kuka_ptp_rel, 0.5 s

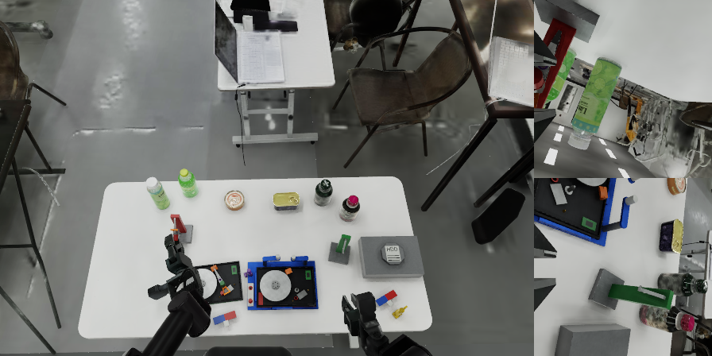R joints 11 -67 33 -113 -58 4 -23, 369 -294 143, 75 17 -64, 24 -97 1, 18. L joints -23 14 -33 -59 155 -31 -34, 567 295 100, 91 38 -18, 3 38 93, 39. Camera 70 -49 1437, 49 2 -87, 3 -100 0

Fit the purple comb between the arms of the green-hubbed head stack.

R: GRIP(17.3)
L: PTP_REL {A1 4.35, A2 1.08, A3 -0.10, A4 -7.80, A5 -0.74, A6 -4.05, A7 0.08}
L: GRIP(40.3)
